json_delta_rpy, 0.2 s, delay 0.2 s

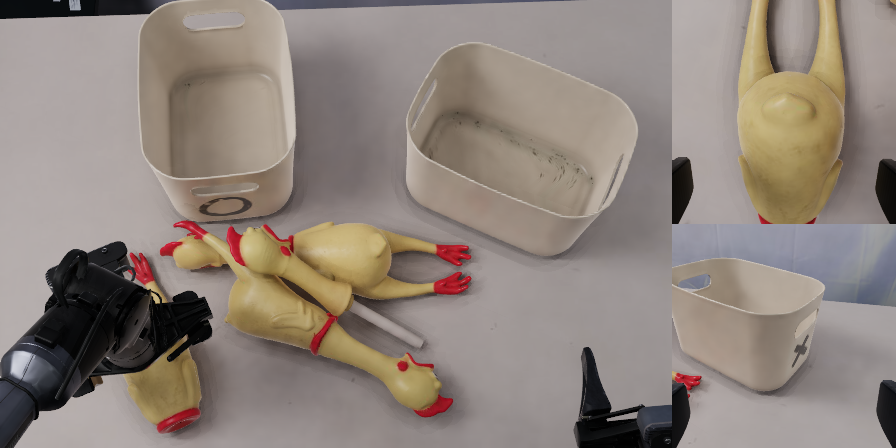R 178 -291 181, 97 3 -22, 4 -100 8, 100. L 231 211 98, 10 6 -99, 39 -92 -2, 100. Camera -20 16 971, 41 -2 -91, -5 -100 0

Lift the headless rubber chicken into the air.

{"left": {"position": {"x": 0.7, "y": 0.3, "z": -10.5}, "rotation": {"roll": 0.1, "pitch": 0.0, "yaw": -0.1}}}
